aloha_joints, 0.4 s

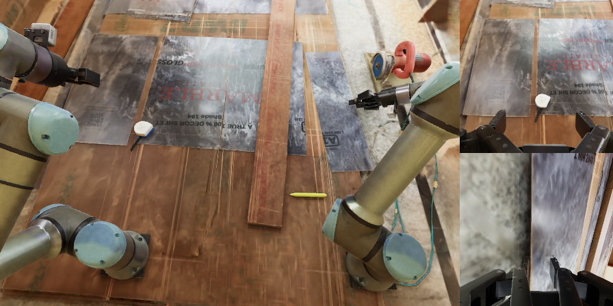R joints 55 -50 96 -116 -42 -40, 656 -452 6, 22 75 -62, -5 64 77, 30. L joints 71 -127 112 -103 -81 165, 373 456 424, 48 -1 -88, -2 -100 -1, 88. Camera -120 36 992, 46 3 -88, 4 -100 -1
[1.244, -2.209, 1.950, -1.791, -1.416, 2.885, 1.00, 0.966, -0.865, 1.682, -2.017, -0.737, -0.706, 0.34]

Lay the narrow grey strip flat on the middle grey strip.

[1.244, -2.209, 1.950, -1.791, -1.416, 2.885, 1.00, 0.970, -0.872, 1.688, -2.024, -0.735, -0.701, 0.34]
